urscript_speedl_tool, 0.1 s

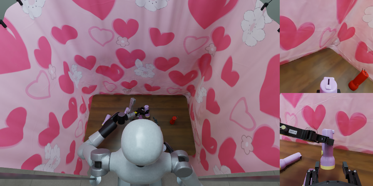R 102 1232 460, -30 1 95, 95 0 30, 52. L 62 1209 546, 80 37 48, 60 -39 -70, 37. Camera 1364, 0 86 51, 100 0 0

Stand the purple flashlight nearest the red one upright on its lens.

speedl(in_tool([0.037, -0.006, -0.019, -0.17, -0.54, 0.04]), a=5) # right
rq_move(118) # right
speedl(in_tool([-0.074, 0.016, 0.027, 0.11, 0.26, 0.67]), a=5) # left
rq_move(158) # left
